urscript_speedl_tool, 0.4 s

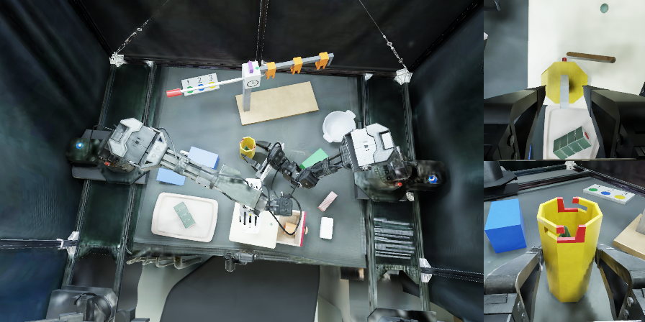R 25 987 324, -83 12 55, 55 -2 83, 52. L 22 904 100, 0 100 0, -5 0 -100, 37. Camera 1054, 0 96 27, 100 0 0

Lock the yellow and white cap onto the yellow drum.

speedl(in_tool([0.000, 0.000, 0.000, 0.00, 0.00, 0.00]), a=5) # right
rq_move(211) # right
speedl(in_tool([0.000, 0.000, 0.001, 0.00, 0.00, 0.00]), a=5) # left
rq_move(255) # left
